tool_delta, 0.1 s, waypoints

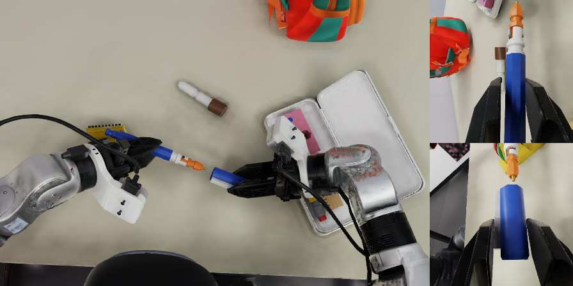R 33 857 189, -95 30 -2, 17 58 80, 25. L -88 833 233, 74 54 40, -33 81 -49, 16. Camera 913, 0 96 28, 100 0 0

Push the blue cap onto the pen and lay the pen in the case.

R507502504500500500475 L500499500500500500484
